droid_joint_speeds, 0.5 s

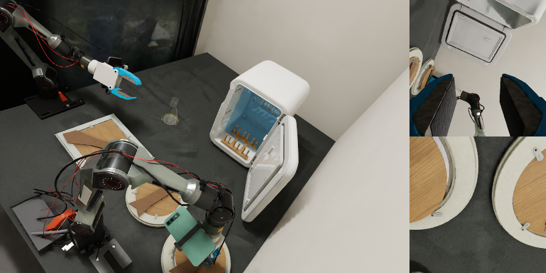R joints -53 100 -73 -6 66 -90, 285 -578 59, 13 -6 -99, -22 97 -9, 37. L joints 52 64 -20 51 -53 -15, 277 60 228, 54 -84 -1, 36 22 91, 49. Camera -44 -707 863, 52 50 -69, 83 -50 27

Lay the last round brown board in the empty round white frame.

[0.00, 0.05, -0.02, 0.00, 0.01, 0.00, 0.87, 0.00, 0.00, 0.00, 0.00, 0.00, 0.00, 0.69]
